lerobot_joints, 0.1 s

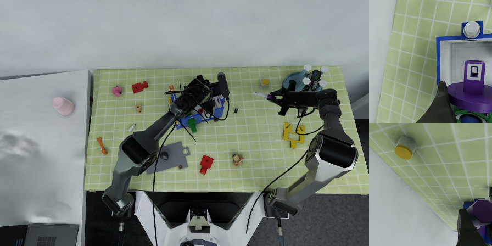R joints -23 109 -70 54 58 50, 411 -318 116, 41 56 -72, -90 35 -25, 20. L joints -44 121 -116 9 64 31, 401 -45 172, 37 -18 -91, -91 -23 -33, 55. Camera -4 -1 999, 33 5 -94, 0 -100 -6
{"right_j1.pos": -23.0, "right_j2.pos": 109.0, "right_j3.pos": -70.5, "right_j4.pos": 53.6, "right_j5.pos": 58.2, "right_j6.pos": 50.4, "right_grip.pos": 20, "left_j1.pos": -43.7, "left_j2.pos": 121.1, "left_j3.pos": -116.4, "left_j4.pos": 9.0, "left_j5.pos": 64.2, "left_j6.pos": 31.1, "left_grip.pos": 55}

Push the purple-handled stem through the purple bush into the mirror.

{"right_j1.pos": -20.9, "right_j2.pos": 109.1, "right_j3.pos": -74.3, "right_j4.pos": 53.7, "right_j5.pos": 60.9, "right_j6.pos": 41.7, "right_grip.pos": 16, "left_j1.pos": -45.0, "left_j2.pos": 122.2, "left_j3.pos": -112.6, "left_j4.pos": 13.3, "left_j5.pos": 59.5, "left_j6.pos": 25.5, "left_grip.pos": 43}
